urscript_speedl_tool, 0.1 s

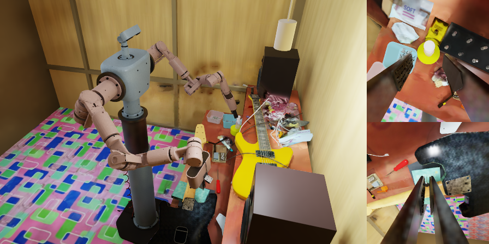R 91 998 911, 14 97 19, -52 24 -82, 6. L 349 1005 1564, 38 92 7, 17 0 -99, 52. Camera 1170, 0 56 83, 100 0 0

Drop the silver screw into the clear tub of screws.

speedl(in_tool([-0.065, -0.244, 0.013, 0.25, -0.02, -0.27]), a=5) # right
rq_move(255) # right
speedl(in_tool([0.000, 0.000, 0.000, 0.00, 0.00, 0.00]), a=5) # left
rq_move(93) # left
